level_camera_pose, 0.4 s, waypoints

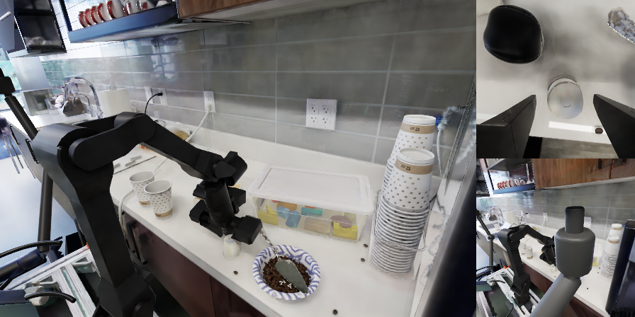R -49 442 503, 13 97 21, 84 1 -55, 57. Camera 493, -2 40 92, 100 6 0
R488611376513597521584501445057

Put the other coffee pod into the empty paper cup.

R488611376513597521584501445023
